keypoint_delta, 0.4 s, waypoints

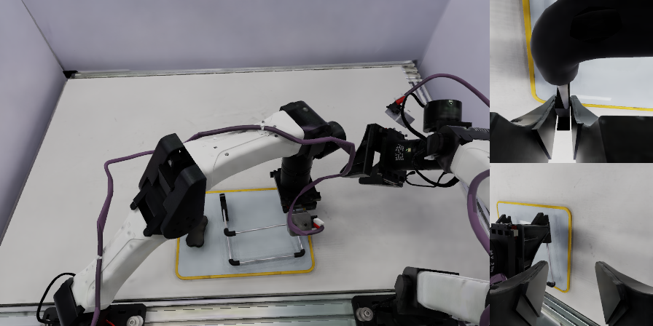R 221 592 385, -55 70 45, 81 59 8, 52. L 86 672 377, 2 99 -17, -99 -1 -15, 13. Camera 719, -2 82 58, 100 2 0

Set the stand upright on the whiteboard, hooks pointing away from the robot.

R500500500503503500496498500 L505521495509499498483499492
